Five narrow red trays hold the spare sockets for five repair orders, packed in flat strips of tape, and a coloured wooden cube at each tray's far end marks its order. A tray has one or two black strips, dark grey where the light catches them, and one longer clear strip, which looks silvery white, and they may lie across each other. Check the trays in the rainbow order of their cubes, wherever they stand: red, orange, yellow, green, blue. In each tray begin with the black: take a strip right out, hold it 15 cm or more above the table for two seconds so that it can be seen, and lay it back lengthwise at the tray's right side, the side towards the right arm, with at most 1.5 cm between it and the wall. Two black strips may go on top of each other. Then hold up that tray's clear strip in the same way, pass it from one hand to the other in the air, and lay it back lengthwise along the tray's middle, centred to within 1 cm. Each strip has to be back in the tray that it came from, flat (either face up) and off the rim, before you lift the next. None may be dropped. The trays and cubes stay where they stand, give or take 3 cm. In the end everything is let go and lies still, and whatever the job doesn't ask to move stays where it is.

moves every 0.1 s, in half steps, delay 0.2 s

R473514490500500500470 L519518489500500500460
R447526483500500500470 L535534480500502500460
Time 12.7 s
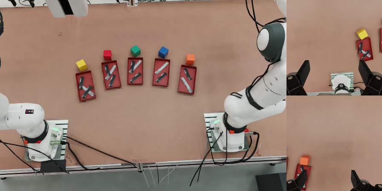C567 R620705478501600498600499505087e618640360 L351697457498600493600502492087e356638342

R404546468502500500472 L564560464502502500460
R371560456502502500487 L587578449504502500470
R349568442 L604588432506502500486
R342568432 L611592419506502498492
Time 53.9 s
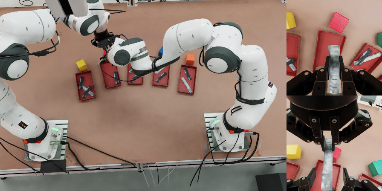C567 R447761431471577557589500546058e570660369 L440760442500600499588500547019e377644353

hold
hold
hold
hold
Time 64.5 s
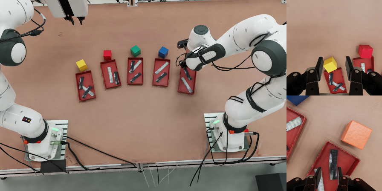C567 R567788423502600502595498532037e608638352 L399745475500600500600500503045e369647363

R509508483
R509508483
R509508483
R507508484
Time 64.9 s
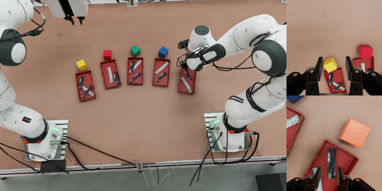C567 R567788423502600502595497532037e608638352 L399745475500600500600500503045e369647363

R507504488
R502500494
hold
R500496500
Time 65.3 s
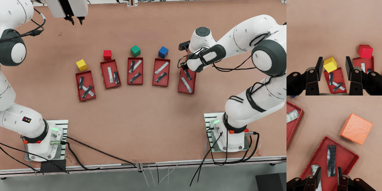C567 R569790421502600501594498533037e608638352 L399745475500600500600500503045e369647362

R500496502
R500496502
R500496502
hold
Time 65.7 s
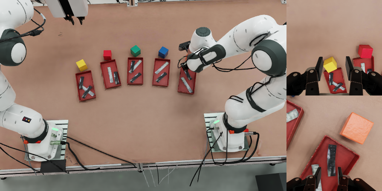C567 R568790421501600501594499533037e608638352 L399745475500600500600500503045e369647362

R500496500
hold
hold
R500496500
R500496500
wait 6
R502518498
R502534500
R502550500498502500500
R502560504
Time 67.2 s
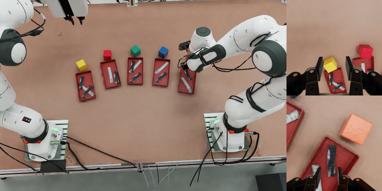C567 R569790421501600501594498533037e608638352 L399745475500600500600500503045e369647362

R502566506
R499566508
R499560510
R497550510
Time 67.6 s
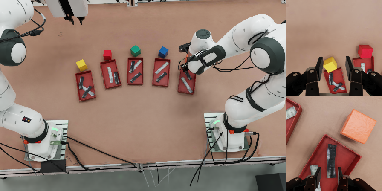C567 R569794420501600501594499534037e608639355 L399745475500600500600500503045e369647362

R495540512
R495532512
R493526514
R493524514
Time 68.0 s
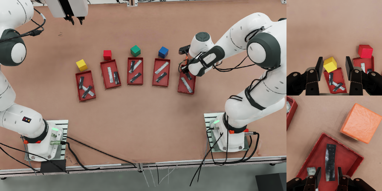C567 R570798419501600500594499533037e607640360 L399745475500600500600500503045e369647362

R493524514
R493524514
R493528512
R494532506
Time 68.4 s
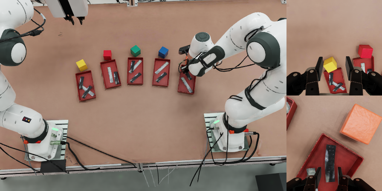C567 R569798420501600501594499533037e607641361 L399745475500600500600500503045e369647362

R494532500
R496528498
R496518496
R496510496
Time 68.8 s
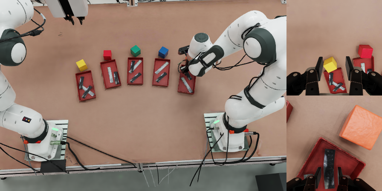C567 R569802422501600500595499532037e606642365 L399745475500600500600500503045e369647362

R496502498
R496500498
R498500496
R498502496
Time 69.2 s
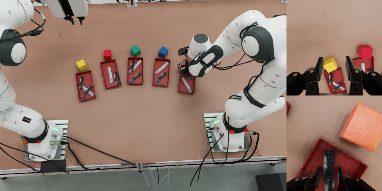C567 R569804422501600500595499532037e606643367 L399745475500600500600500503045e369647362

R498502496
R500500496
hold
hold
R502502498
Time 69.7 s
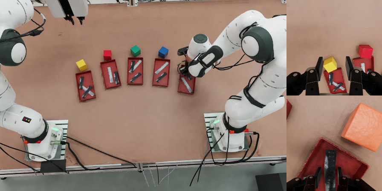C567 R569804421501600500595499533037e605643367 L399745475500600500600500503045e369647362

R502504498
R502504498
R502504498
R502504498
R502504498
R502504498
R502504498
R502504498
R502504498
R502504498
R502504498
R502502498500500500463
R502498498500500500463
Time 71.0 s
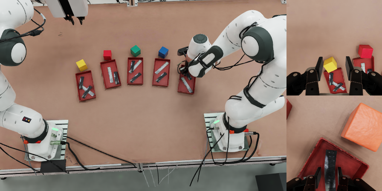C567 R569804421501600500594499533037e605643367 L399745475500600500600500503045e369647362

R502498498500500500464
R508500495498500500478
R508500495498502500478
R508500495498500500478
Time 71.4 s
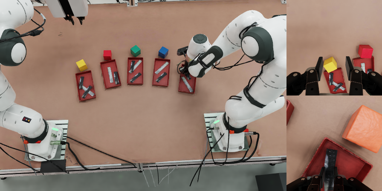C567 R568803422501600501594499533021e605643367 L399745475500600500600500503045e369647362

R508482495
R508466495
R512432503498510494490
R517398509499518490490
R521368523501530484490
R520352529503540480490
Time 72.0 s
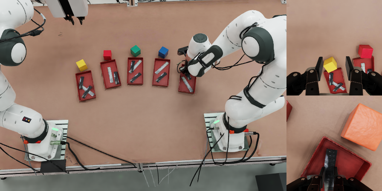C567 R569802422502600499595498530021e606643365 L399745475500600500600500503045e369647362

R520348529505546476490
R520352527505546476490
R520360527504546476490
R522364529504546476490
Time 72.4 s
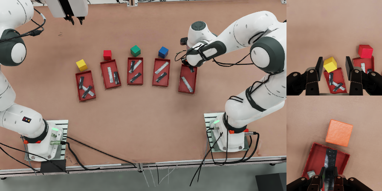C567 R572785427512599498599488512021e608638354 L399745475500600500600500503045e369647362

R520378527504542476490
R518390525503536478490
R511422515503524486490
R508448506502512492490
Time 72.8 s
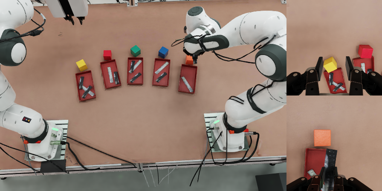C567 R575768431523597495597477488021e610637347 L399745475500600500600500503045e369647362

R506468500502504496490
R506476494
R504476492
R504476492
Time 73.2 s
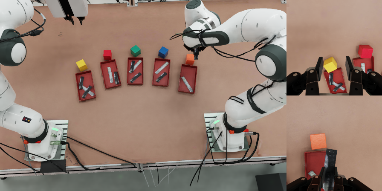C567 R576763433525597494595474481021e610637347 L399745475500600500600500503045e369647363

R504478494
R504480496
R502486498
R502494498
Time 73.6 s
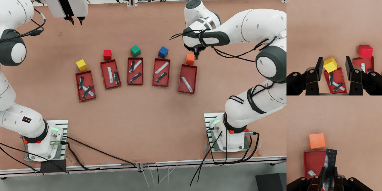C567 R576761433527596494594473481021e610637346 L399745475500600500600500503045e369647363

hold
R500506498
R500508498
R500508498
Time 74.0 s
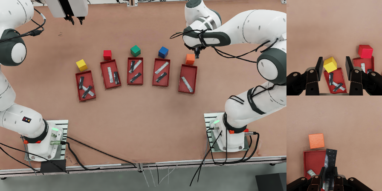C567 R576759433527596495594473481021e610636344 L399746475500600500600500503045e369647363

R500508498
R498506500
R498504502
R498504502
R498504502
R498504502
R496504504
R496502504
R496502504
R496502504
R496502504
R498502502
R498502502
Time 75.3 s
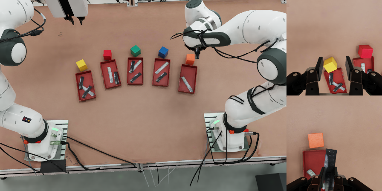C567 R576760432527596495594472481021e610637344 L399745475500600500600500503045e369647363

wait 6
R499518492
R497538484
R496564472
R497584460
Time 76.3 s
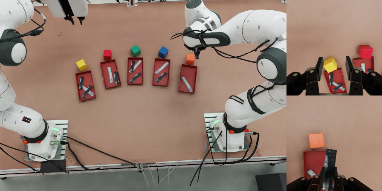C567 R576761432527596495594473481021e610637345 L399745475500600500600500503045e369647363

R497576460
R497578458
R497578458502504494490
R497578460502504494490
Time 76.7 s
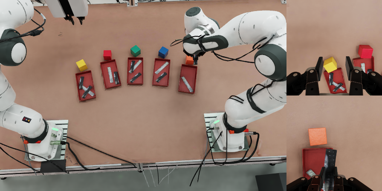C567 R576771428525597493595474482021e609637348 L399745475500600500600500503045e369647363

R497584458502502494490
R497586458
R497582460
R498574468
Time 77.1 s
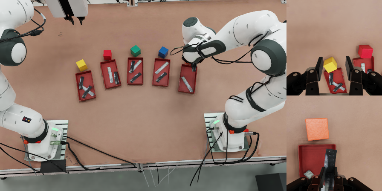C567 R575785423526596493595473482021e607639355 L399745475500600500600500503045e369647363

R502562476
R503550484
R505540488
R504526492
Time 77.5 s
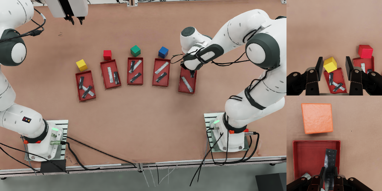C567 R575794419526596493595473483021e605641361 L399745475500600500600500503045e369647363

R508520495504504498490
R508518495504504498490
R510518495506502498490
R510518493504502498490
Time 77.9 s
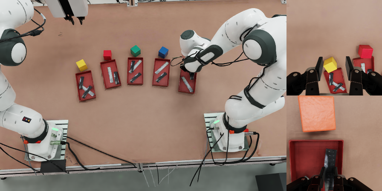C567 R575798419526596492595473482021e605643365 L399745475500600500600500503045e369647363

R511514491
R511510491
R508506493504502496490
R506504492504502496490
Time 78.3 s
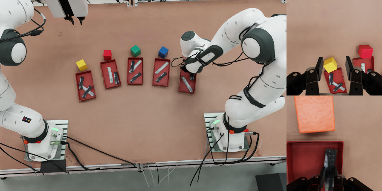C567 R576800419526596492595473482021e605643366 L399745475500600500600500503045e369647363

R504506492504502496490
R504510492
R504510492
R502508492
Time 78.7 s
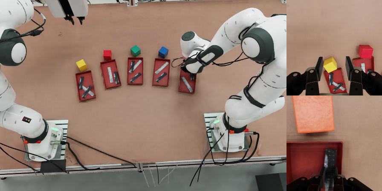C567 R576801419526596493595473483021e605643367 L399745475500600500600500503045e369647363

R502506492
R502502494
R502502494504504498490
R502500494504504498490
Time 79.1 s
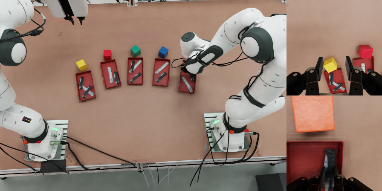C567 R577802419526596492595473483021e604644368 L399745475500600500600500503045e369647363

R502500494
R502500494
R502500496
hold
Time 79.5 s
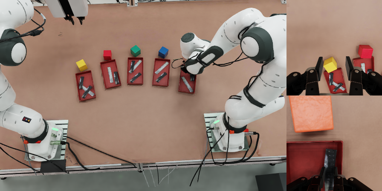C567 R577802418527596493594472481021e604644368 L399745475500600500600500503045e369647363

hold
hold
R500498498502500500514 L523506489500500500513
R498496500502500500506 L546512477500500500513
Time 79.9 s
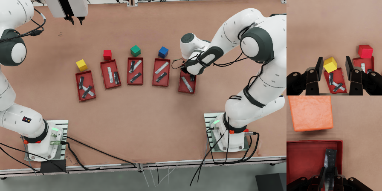C567 R577802418527596494594472481021e604644368 L399745475500600500600500503045e369647363

R498496500500500500506 L585522457500500500512
L614530441
R500482498 L635536430
R498464500 L641540425
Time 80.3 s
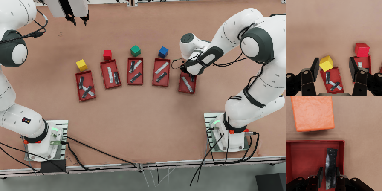C567 R576802418527596494594472480028e604644367 L406747472500600499600500504058e370647362

R496444500500490504500 L639540425
R494424500498480508500 L637540424
R492414496497468514500 L627538432
R497412492497460516500 L620536437
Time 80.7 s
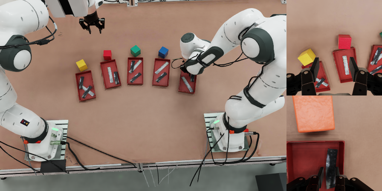C567 R575800419525597495595474483027e605642364 L431752459500600499600500503058e376647360

R493422482497456518509 L595530452
R486434473497454520509 L574526465
R474458464499452520508 L541516485
R467476458499452522500 L518508499
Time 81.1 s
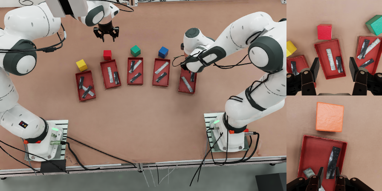C567 R573790419518598498598482503036e607639354 L448757450499600499600501503058e381648359

R461492453499452522500 L505502508
R459500453497452522500 L501500510
R464502460497456520500 L501500508
R468500466499460518500 L500502504
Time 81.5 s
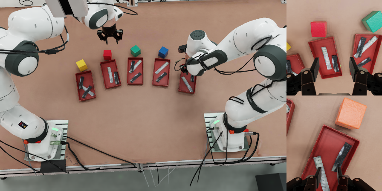C567 R568789414509600500597492523036e608637348 L451758449499600499600501503058e382649359

R481494479499472512500 L502502502
R491490489499482508500
R496488498500490504500
R498486502500494504500
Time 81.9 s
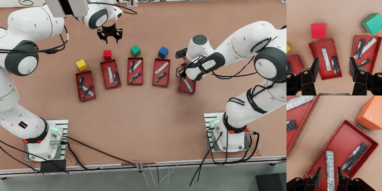C567 R564791409501600499592499539036e608637347 L450758450500600500600500503058e382649360

R498486500
R498486500
R498486500
R498488500
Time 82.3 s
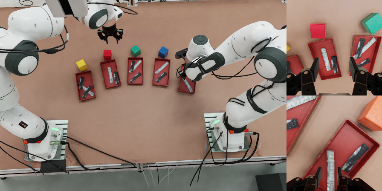C567 R564791409500600499591500541036e608637347 L451758450500600500600500503058e382649360

R500492496
R502496494
R502500494
R502500496
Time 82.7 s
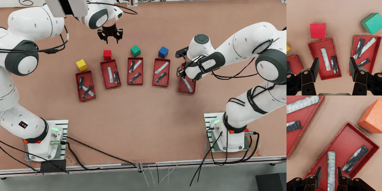C567 R563790409499600500590501543036e608637345 L451758450500600500600500503058e382649360

hold
hold
hold
hold
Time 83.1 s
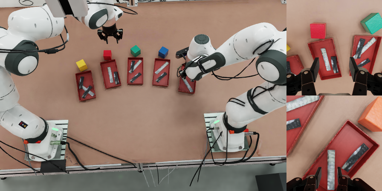C567 R564790409499600499590501543036e608637345 L451758450500600500600500503058e382649360

hold
R498516502
R498534502
R498548502
R498562504
R498568504
R498568506
R498562508
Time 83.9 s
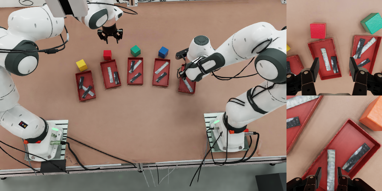C567 R564792408500600499590500544036e608637347 L451758450500600500600500503058e382649360

R498550508
R495540510
R493532512
R493526512
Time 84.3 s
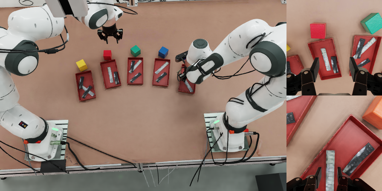C567 R565797407500600499590500544036e606639353 L451758450500600500600500503058e382649360

R491524511
R491524511
R491524511
R493530510
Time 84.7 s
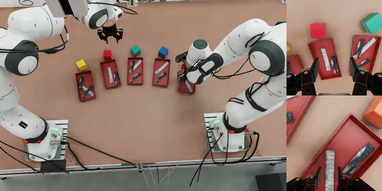C567 R565798408500600499590500544036e605639355 L451758450500600500600500503058e382649360

R496532504
R498532500
R498528498
R498518498
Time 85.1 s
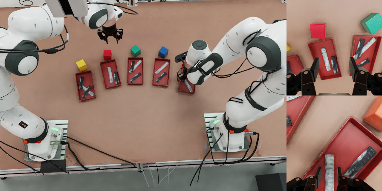C567 R564801409499600500590500543036e605640358 L451758450500600500600500503058e382649360

R498510498
R498504498
hold
hold
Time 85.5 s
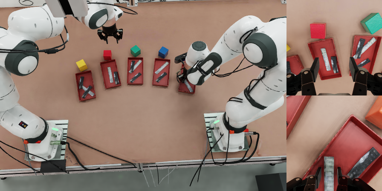C567 R564803409499600499591501542036e604642362 L451758450500600500600500503058e382649360

R498502496
R498502496
hold
hold
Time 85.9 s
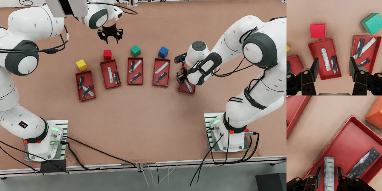C567 R564803409499600499591501542036e604642362 L451758450500600500600500503058e382649360

hold
hold
R500502498500502500464
R500502498500502500464
R500502498500502500466
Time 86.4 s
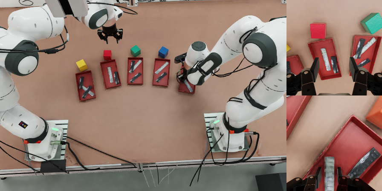C567 R564804409499600499591501542034e604642362 L451758450500600500600500503058e382649360

R500504494500500500480
R501504492500500500481
R500504494500500500481
R502486494 L515500489504502500500
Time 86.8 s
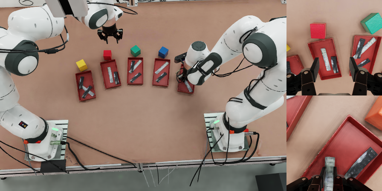C567 R564803410499600500591501542019e603642362 L451758450500600500600500503058e382649360

R502468494 L532500476510506499500
R502436494498508500490 L561498456518510497500
R504406494498516500490 L586498435526514494500
R508378501500528498490 L606496412533518492500
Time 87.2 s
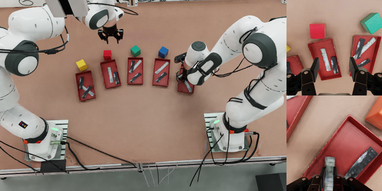C567 R563803409499600500591501541019e604641361 L453758449499600502600500502058e383649359

R512362505504536498490 L613490399537520490500
R509360509504544498490 L613484391541522489500
R505366512504550498490 L609482391541522489500
R494380526502552498490 L607482391541522489500
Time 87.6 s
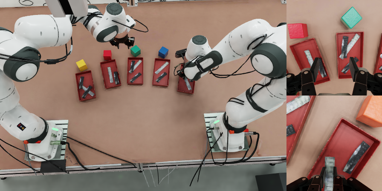C567 R562792410499600498596501527019e607638349 L470759440503598518600498493058e386648354

R486392539502554500490 L607484392539522488500
R477408555500554500490 L609484397539522488500
R474418564498554502490 L611486399539524488500
R472426570496554502490 L612488403537524488500
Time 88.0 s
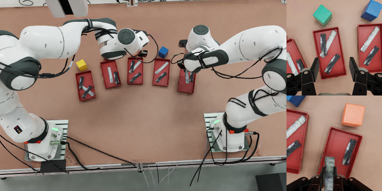C567 R561777415500600501600500502019e611636337 L489758425510592538598498481058e389647348

R469432574496554502490 L618492403537524488500
R468442570496548500490 L626500410535524488500
R468450566494544500490 L636504414537524490500
R477468547494528498490 L646510439526516494500
